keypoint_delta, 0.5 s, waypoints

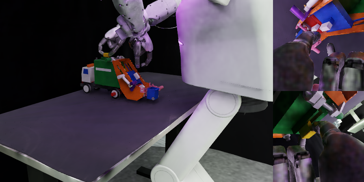R -138 143 1190, -27 86 -43, 84 0 -54, 23, tips -38 -79 198, -35 -110 197, -18 -75 99, 1 -78 91, 19 -87 80. L 15 180 1093, -29 94 17, 52 1 85, 24, tips -43 79 196, -41 111 196, -17 75 101, 3 76 93, 21 82 84. Camera 338, 0 26 97, 100 0 0

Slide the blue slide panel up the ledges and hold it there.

R500500500519500487480500512t500500500i500500500 L495518504503499503498499496t500501500i500499500
